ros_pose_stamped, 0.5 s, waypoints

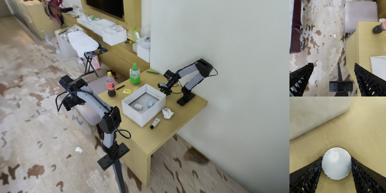R 185 -279 16, 26 52 -82, 89 -46 -1, 63. L 272 439 311, 48 0 -88, -3 -100 -2, 94. Camera -546 628 1040, 54 -51 -67, -68 -73 0
right_pose: {position: {x: 0.1852, y: -0.2795, z: 0.0164}, orientation: {x: -0.815, y: -0.495, z: -0.256, w: 0.161}}
right_gripper: {position: 0.0633}
left_pose: {position: {x: 0.2720, y: 0.4394, z: 0.3106}, orientation: {x: -0.969, y: 0.016, z: -0.248, w: 0.006}}
left_gripper: {position: 0.0940}

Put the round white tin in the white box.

right_pose: {position: {x: 0.1780, y: -0.2943, z: 0.0705}, orientation: {x: -0.814, y: -0.498, z: -0.254, w: 0.158}}
right_gripper: {position: 0.0578}
left_pose: {position: {x: 0.2720, y: 0.4394, z: 0.3107}, orientation: {x: -0.969, y: 0.016, z: -0.248, w: 0.006}}
